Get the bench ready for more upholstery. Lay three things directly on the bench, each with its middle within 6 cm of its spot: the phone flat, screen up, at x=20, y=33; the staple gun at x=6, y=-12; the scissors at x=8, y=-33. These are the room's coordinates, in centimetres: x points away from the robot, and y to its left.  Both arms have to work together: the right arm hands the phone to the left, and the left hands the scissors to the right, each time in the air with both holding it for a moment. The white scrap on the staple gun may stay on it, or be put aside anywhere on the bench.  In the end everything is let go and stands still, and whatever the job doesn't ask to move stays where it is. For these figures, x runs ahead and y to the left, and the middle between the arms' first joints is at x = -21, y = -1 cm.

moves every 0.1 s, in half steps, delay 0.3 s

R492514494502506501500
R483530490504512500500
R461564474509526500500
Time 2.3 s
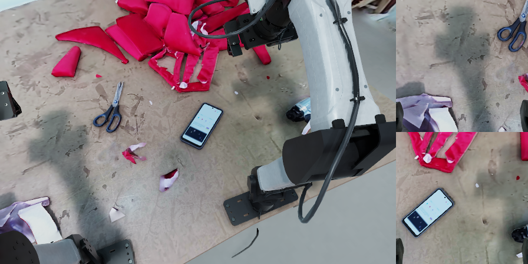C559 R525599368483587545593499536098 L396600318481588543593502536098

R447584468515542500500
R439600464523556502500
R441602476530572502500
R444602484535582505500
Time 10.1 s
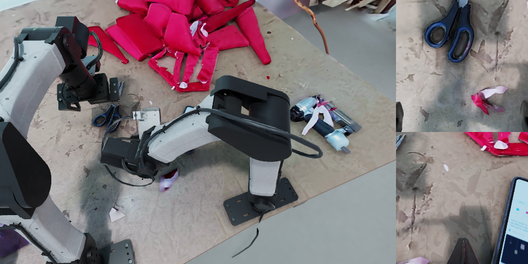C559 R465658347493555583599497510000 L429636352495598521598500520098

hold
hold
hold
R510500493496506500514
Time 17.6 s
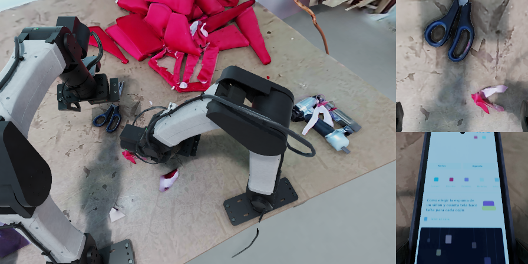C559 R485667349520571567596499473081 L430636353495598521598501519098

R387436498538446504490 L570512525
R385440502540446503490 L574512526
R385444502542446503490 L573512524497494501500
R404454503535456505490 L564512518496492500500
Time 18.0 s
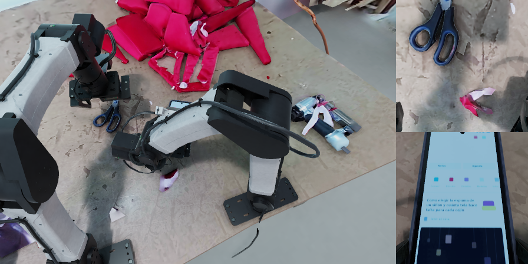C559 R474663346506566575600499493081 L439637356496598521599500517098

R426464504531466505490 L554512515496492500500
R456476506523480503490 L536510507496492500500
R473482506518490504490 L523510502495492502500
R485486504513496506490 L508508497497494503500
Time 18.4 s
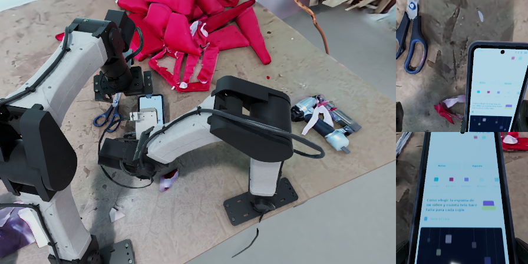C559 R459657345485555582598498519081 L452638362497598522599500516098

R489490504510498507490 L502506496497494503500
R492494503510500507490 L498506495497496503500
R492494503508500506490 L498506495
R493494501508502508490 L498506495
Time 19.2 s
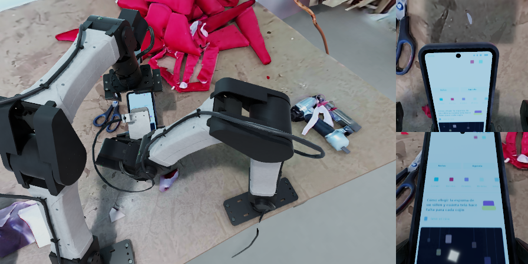C559 R457655346482550585597498522081 L454639362496598521598500519098

hold
hold
hold
hold
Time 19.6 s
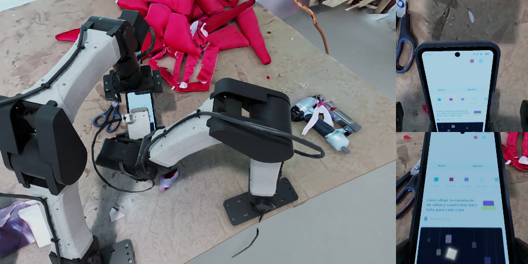C559 R457655346481549585598499522081 L454639362495598520598501519098

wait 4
L498522504
L499542508501500498500
L497556512
L496558520506500496500
L498540525509500495500
L499528526509500495500
L498514523509500495500
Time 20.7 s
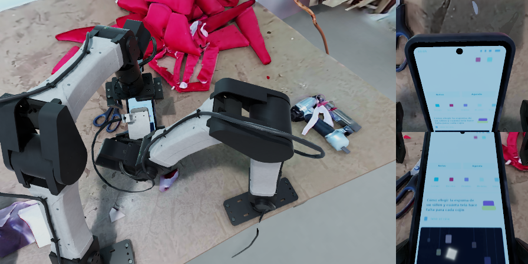C559 R457655346481549585598499522081 L454647360494598517598502519098

L496510518506500496500
L496506514
L497502512
L496502509
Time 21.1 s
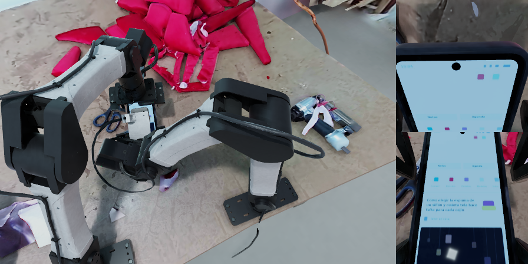C559 R457655346482549585597498522081 L454651362495598519598502519098

L496502509
L496502509
L497502507
L500502504
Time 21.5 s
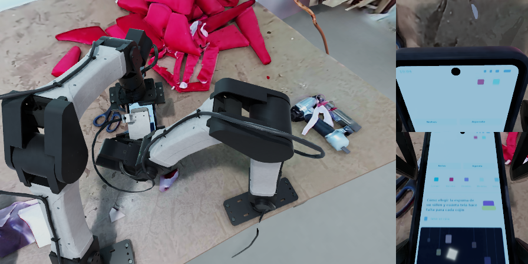C559 R457655346482549585597498522081 L454651362495598520598501520098

hold
hold
hold
hold
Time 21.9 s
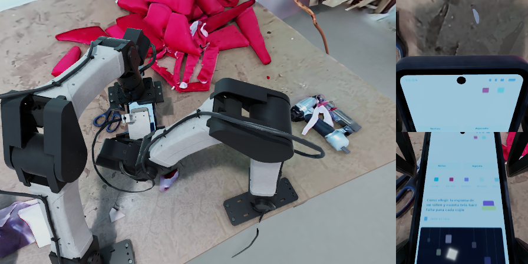C559 R457655346482549585597498522081 L453651363496598520598500520098

hold
L501500498500500500460
L501500498500500500460
L500498500500500500460
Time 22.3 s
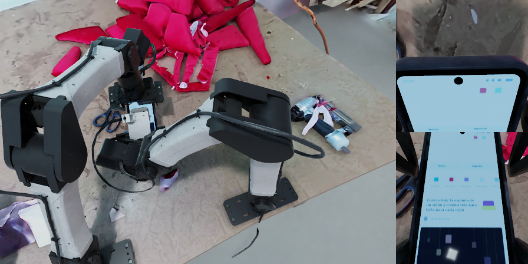C559 R457655346482549585597498522081 L453652363496598520598500519098

L500498500500500500460
L500498500500500500460
hold
hold
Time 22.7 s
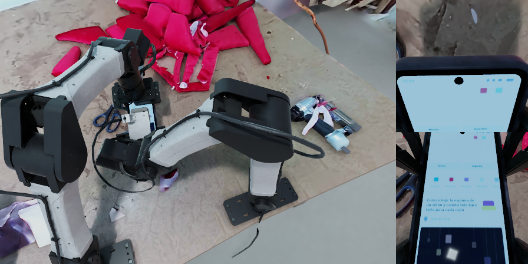C559 R457655346482550585598498522081 L453652363496598520598500519081

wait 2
R498500499500500500518
R498500499500500500518
R498500499500500500516
L500496500
L500492500
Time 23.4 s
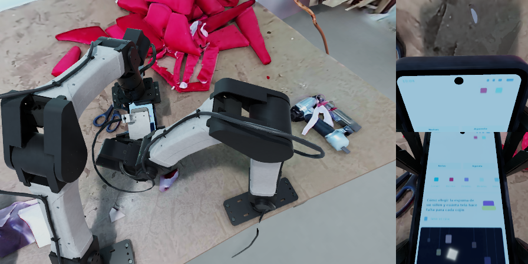C559 R457655346481549585598498522097 L453652363496598520598500519081

L500492500
R501490494 L500492500
R504478486 L500492500
R518458475498500499500 L500492500
R536438468496500498500 L500492500
R580442478488498497500 L484494497500500500490
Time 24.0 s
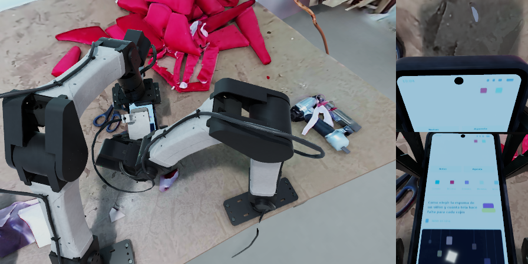C559 R457655345481550585597498523097 L453653363496598519598500519081

R617456493482496492500 L468496494498502499490
R655492505472490483491 L424502488494504499490
R677524511466486474491 L391506480487508499490
R678540509459480469491 L364506472485512500490
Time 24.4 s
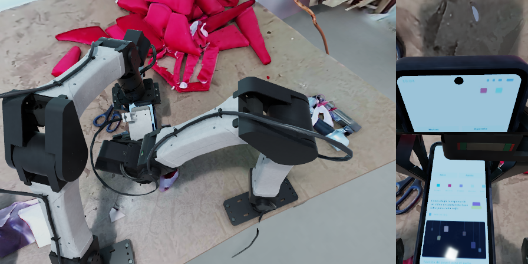C559 R463644341478551583597502525097 L452653363496598519598500519081

R669542503457474470500 L354504468483516499490
R664544496455468469493 L356508464481520498490
R660550490453462468495 L361510462480524496490
R653554481448456468493 L363514468478524495490
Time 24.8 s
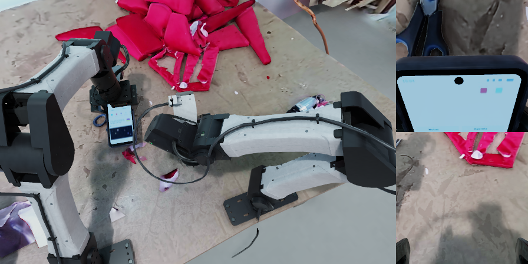C559 R497644348483565574597499524084 L427655360496599512598501519081

R640554475447450472495 L364522472478526495490
R627554471444442477493 L364528470476526496490
R609534476450434489495 L367530465474524495490
R600516492458430497492 L376538464476522494490
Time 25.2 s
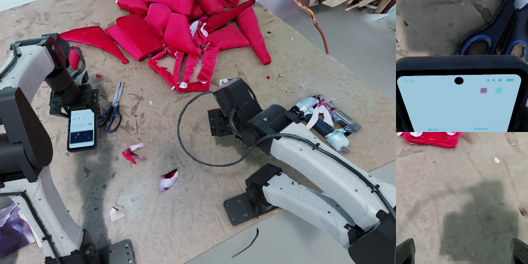C559 R526647352494579561597491521077 L404655357498600505599502514081

R603508504467432501495 L385546464480520496490
R609506511472436499493 L409560464482516496490
R617504513475444498495 L429568468486514496490
R626502517476450494493 L457566479490510498490
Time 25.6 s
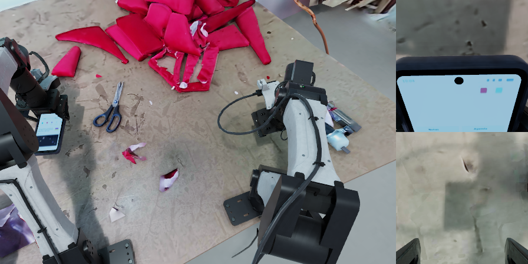C559 R553654350496595532594492534067 L381660354500600498600500508081

R635506512475458493495 L473562492494508499490
R633508507471464491493 L487550499497506501490
R631510501468468492495 L497546497
R596506495473474497500 L501538492495502498490
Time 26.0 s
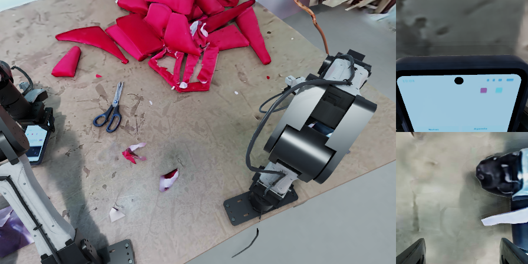C559 R577655355496599516585495552059 L371668350501600494600499504081

R565506487478480501500 L501528494495502498490
R520502480486486507500 L501524494495500498490
R496500481491492509500 L501522492495500498490
R484500482495496511500 L502522490494500499490
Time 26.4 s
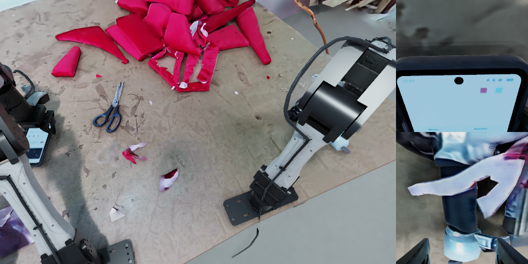C559 R599657358503600503578495562054 L371671351500600495600500502081

R481502485495498511500 L502522490494500499490
R482502487497498512500 L502520490493500497490
R482502487497498512500 L501514492
R483502490500500511500 L501506494
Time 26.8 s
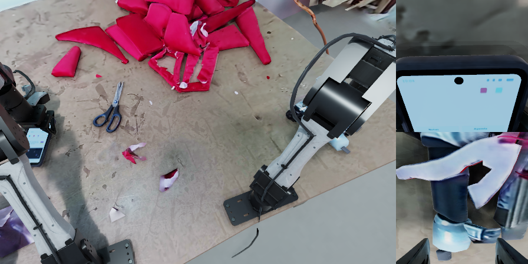C559 R600657357504600501576496564054 L371672351500600495600500502081

R487500494500500509500 L500500496
R489500500501500507500 L500500496
R493500501 L500500496
R497500503
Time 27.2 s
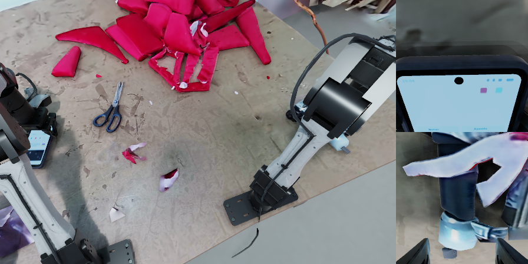C559 R599657355501600499576500565054 L371674350501600493600499502081

hold
hold
hold
hold
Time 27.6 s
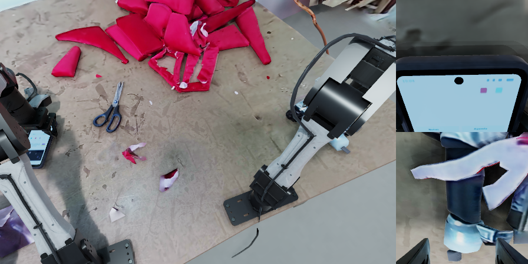C559 R598657355499600499576502565054 L371674350501600493600499502081

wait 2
L500500500500500500519
L500500500500500500519
L500500500500500500517
L499502506
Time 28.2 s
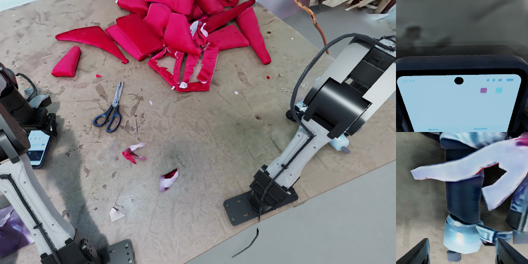C559 R598657355499600499576502565054 L371674349501600491600499502090

L500502509
L500502509
R505532504502502496500 L500488509
R508564506504504495500 L500474509
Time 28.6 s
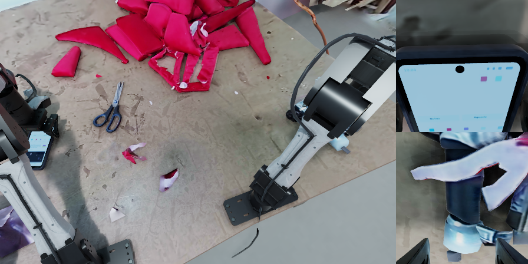C559 R598657355499600499576501565054 L371674349502600490600498502098

R505588502 L504442511505500502500
R500598500 L511414509508500501500
R504570502501504498500 L549414517522502499491
R504544502501504498500 L582418528538502499491
R504520502 L629430549564504500482
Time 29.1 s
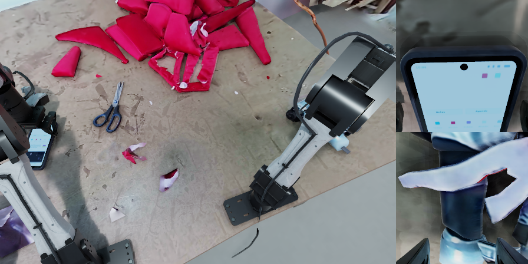C559 R598668355498600499576502565054 L370670350501600492600499502098

R499512497 L651438583587504501486
R494510493 L656450607604504502480
R492510492 L650454626613502502486
R492510492 L638454633614500500481
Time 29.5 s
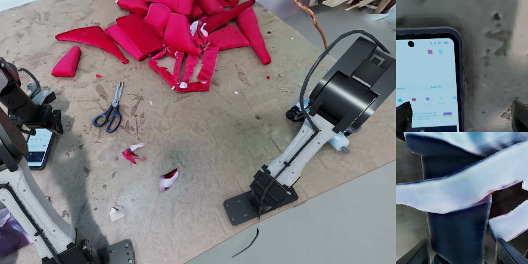C559 R599672356500600500576500564054 L388665348503600505600497499076

R493510490 L633446634615498498488
R492508492 L601434623599498498490
R496506494 L573422607587496497495
L533414589566494499500
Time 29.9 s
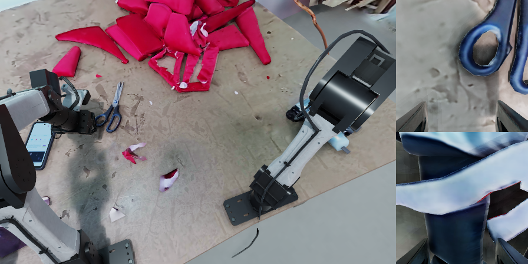C559 R599672356500600500577500564054 L414669356504590543600498494052

L508418565551494499500
L500426544538496499500
L500438529529498500500
L502446521522498499500
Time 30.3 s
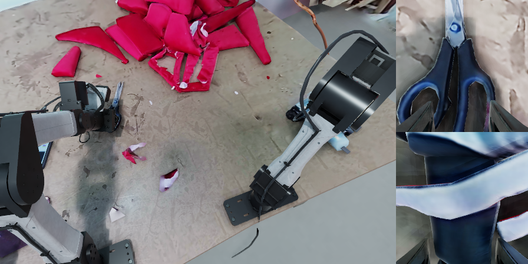C559 R598673355499600500577501564054 L423667366505577564600499493047

L503450519520498500500
L503456517517500501500
L501470512513500501500
L500488504506500501500
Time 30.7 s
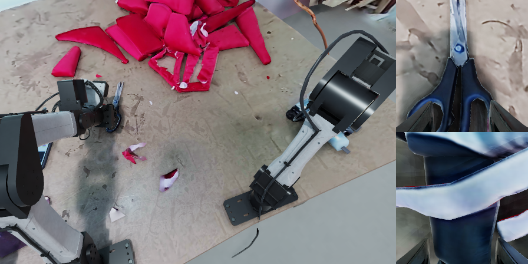C559 R598673355499600500577501564054 L423664368504572569600499495047

hold
L501504498
hold
hold
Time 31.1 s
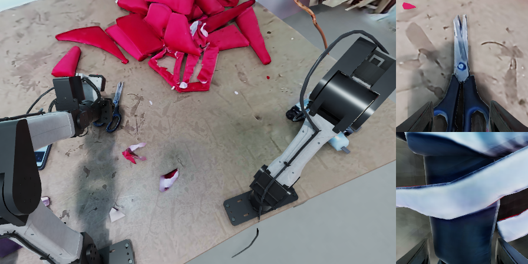C559 R598673355499600500577501563054 L423659370504568573600500495047

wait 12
R500500500500500500460
R500500500500500500460
R498500499500500500460
R498500499500500500460
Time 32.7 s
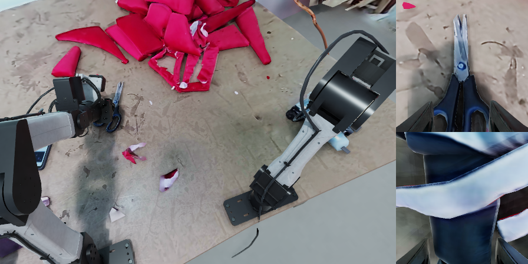C559 R598673355499600499577501564042 L423659370504568573600500495047

R498500499500500500460
R498490499 L498502530504500500500
R498480499 L496500557508498501500
R490454498 L498520589508498501500
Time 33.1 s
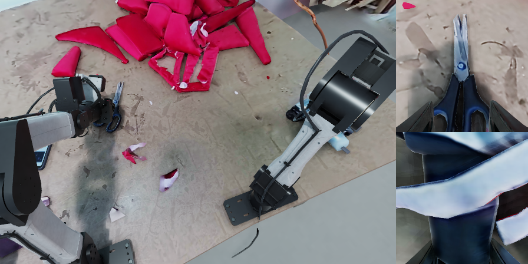C559 R598673355499600499577501564042 L423659370504568573600500495047

R481430498 L500536609508498501500
R448412494 L500552588506498501500
R421394491 L499560561503498499500
R383402498508502497490 L499550532500498500500
R357418502512504497490 L498536525500498500500
